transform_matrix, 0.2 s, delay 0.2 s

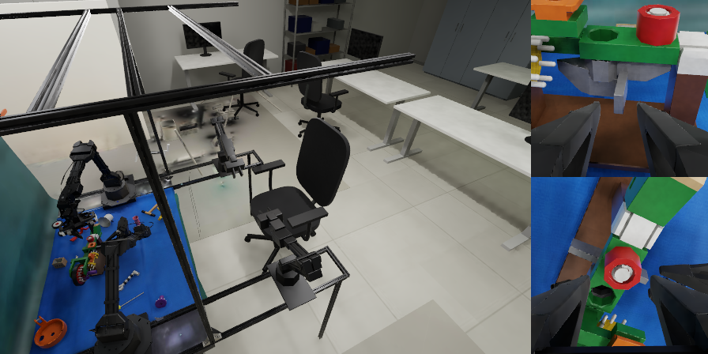R 115 -73 155, -2 0 -100, -97 -24 2, 41. L 57 -34 79, 99 -11 -13, -11 -99 0, 24. Camera -346 1033 1182, -32 -70 -63, -91 42 0
right matrix: 0.241 -0.970 -0.020 0.115 -0.970 -0.242 0.002 -0.073 -0.007 0.019 -1.000 0.155; gripper: 0.041
left matrix: 0.130 -0.111 0.985 0.057 -0.019 -0.994 -0.109 -0.034 0.991 -0.004 -0.131 0.079; gripper: 0.024

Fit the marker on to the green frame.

right matrix: 0.235 -0.972 -0.017 0.114 -0.972 -0.236 0.016 -0.069 -0.019 0.013 -1.000 0.160; gripper: 0.042
left matrix: 0.129 -0.117 0.985 0.052 -0.027 -0.993 -0.115 -0.035 0.991 -0.011 -0.132 0.079; gripper: 0.025
